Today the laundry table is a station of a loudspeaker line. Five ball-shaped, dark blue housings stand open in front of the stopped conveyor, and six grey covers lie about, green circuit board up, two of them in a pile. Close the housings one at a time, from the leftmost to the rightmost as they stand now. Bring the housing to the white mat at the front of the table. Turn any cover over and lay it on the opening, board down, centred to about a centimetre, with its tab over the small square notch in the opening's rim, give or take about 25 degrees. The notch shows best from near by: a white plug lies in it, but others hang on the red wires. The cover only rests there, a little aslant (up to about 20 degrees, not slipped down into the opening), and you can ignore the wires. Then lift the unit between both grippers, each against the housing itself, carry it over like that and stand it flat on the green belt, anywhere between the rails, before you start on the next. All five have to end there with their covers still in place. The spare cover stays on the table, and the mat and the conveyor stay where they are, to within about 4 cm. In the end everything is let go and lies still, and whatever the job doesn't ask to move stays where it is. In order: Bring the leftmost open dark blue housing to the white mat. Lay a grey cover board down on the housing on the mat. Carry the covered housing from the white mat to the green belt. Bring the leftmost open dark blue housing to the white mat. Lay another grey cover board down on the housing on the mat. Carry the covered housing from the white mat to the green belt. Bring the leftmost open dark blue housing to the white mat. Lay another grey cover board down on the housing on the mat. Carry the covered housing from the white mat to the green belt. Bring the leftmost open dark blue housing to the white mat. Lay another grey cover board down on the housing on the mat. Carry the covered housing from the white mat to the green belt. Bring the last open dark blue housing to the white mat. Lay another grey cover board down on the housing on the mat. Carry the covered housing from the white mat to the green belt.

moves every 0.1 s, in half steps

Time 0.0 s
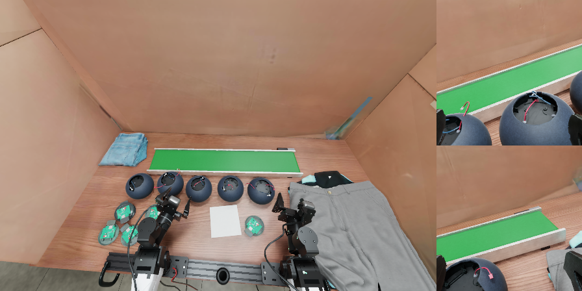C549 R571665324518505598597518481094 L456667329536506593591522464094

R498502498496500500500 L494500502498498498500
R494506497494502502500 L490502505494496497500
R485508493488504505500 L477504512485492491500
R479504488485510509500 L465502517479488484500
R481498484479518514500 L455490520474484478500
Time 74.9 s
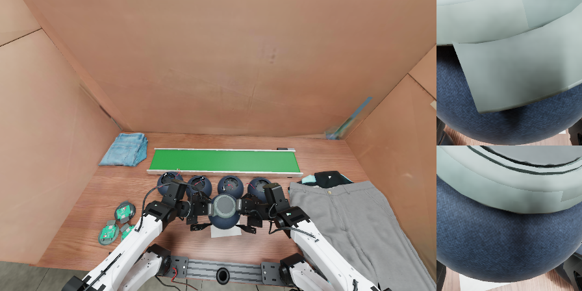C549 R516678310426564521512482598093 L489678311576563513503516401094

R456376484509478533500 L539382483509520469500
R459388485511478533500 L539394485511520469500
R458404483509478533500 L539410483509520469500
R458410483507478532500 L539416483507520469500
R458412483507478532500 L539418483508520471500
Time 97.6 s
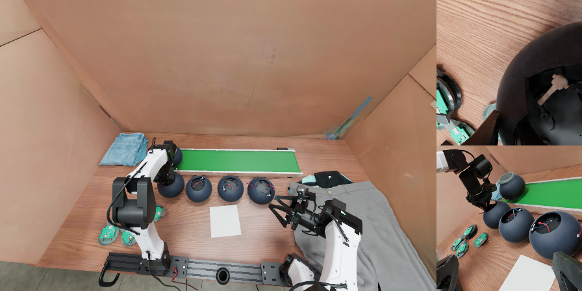C549 R546648311420516558557553563075 L422688351461592496590539519015

L493378531527498506490
L492378525527498506490
L492382525529498508490
L492386521529498508490
L491392517529498508490
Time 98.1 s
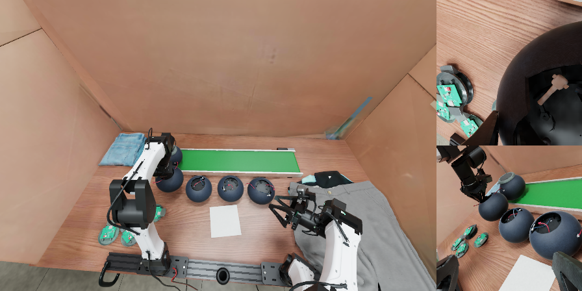C549 R546648311420516558557553563075 L422677353461592497590539520015

L491396515529500508490
L491402513529500508490
L491404511527500508490
L491406511527500508490
L491406511527500508490
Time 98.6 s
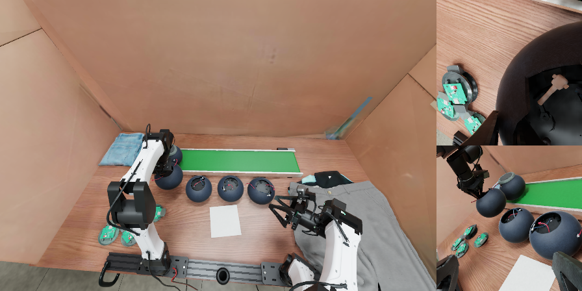C549 R546648311420516558557553563075 L422673354461592499590538521015

L491406511527500508490
L491408509527500508490
L491416509525500508490
L491422507525500508490
L490424505525500508490
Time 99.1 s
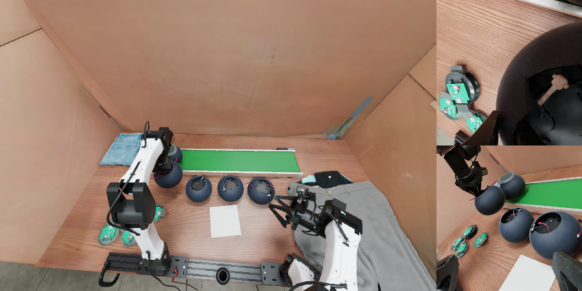C549 R546648311420516558557553563075 L422670354461592500590538521015

L490426505525500508490
L490426505523500508490
L490434505521498506490
L492454503515498507490
L494480500506498503490
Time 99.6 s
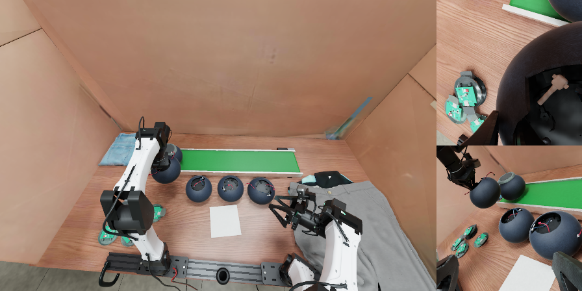C549 R546648311420516558557553563075 L421661355459591509589538525015

L496498498
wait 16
L506502500500506500490
L510502497500510500490
L523504490500522502490
L535506483500532502490
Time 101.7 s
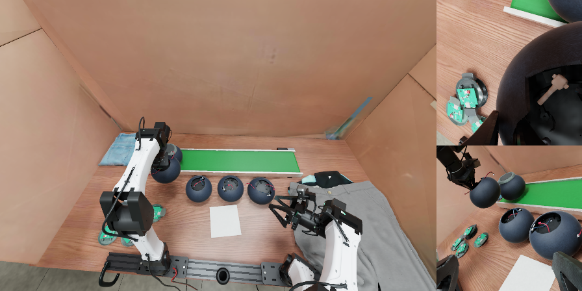C549 R546648311420516558557553563075 L422661355459590511589538523015

L552504472498544502490
L559496467500552502490
L563496467500556502490
L563500467498558500490
L563504465496560500490
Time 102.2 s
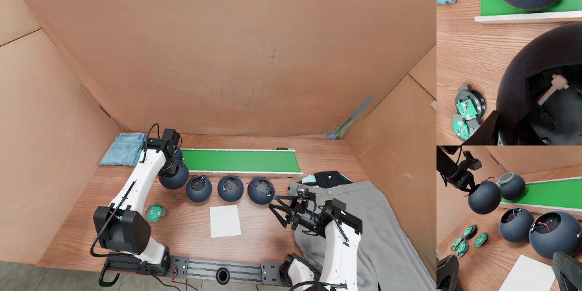C549 R546648311420516558557553563075 L432661351462590523592540498015

L565508466496560500490
L565508466498560502490
L567508466498560502490
L565508464496560502490
L565510466496560500490
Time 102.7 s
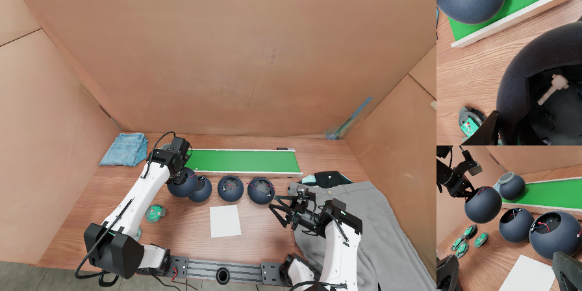C549 R546648311420516558557553563075 L444661346471589535585541467015

L565510466496560500490
L565512466496560500490
L567512466496562500490
L567514466498562500490
L567514464496562502490
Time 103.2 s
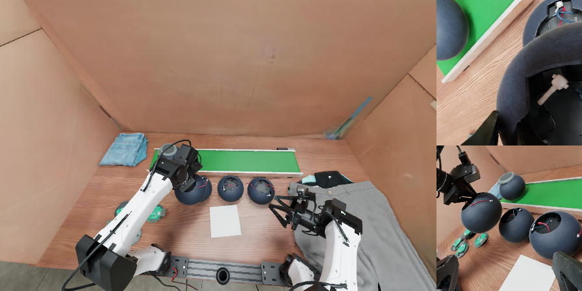C549 R546648311420516558557553563075 L457661341485589543565542437015

L567514464496562502490
L569518464496562502490
L569522464496560500490
L567532462496562500490
L567538462496562500490
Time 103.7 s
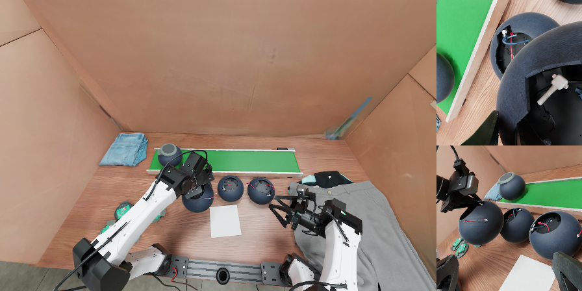C549 R546648311420516558557553563075 L470663336499589546539543418015

L567542460494562502490
L569544458494562502490
L569546458494562500490
L567548456494562500490
L567548456494564502490
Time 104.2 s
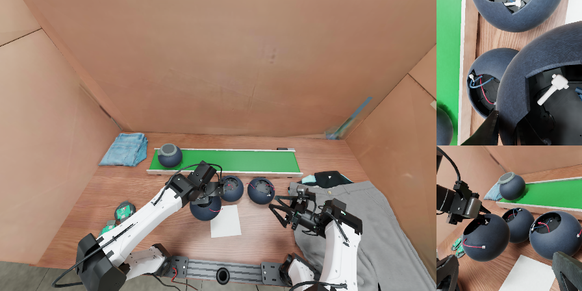C549 R546648311420516558557553563075 L482670332512590543507542410015

L566548454494564502490
L572554452492562503490
L574562450490562505490
L576572450490552505490
L574574448490544503490
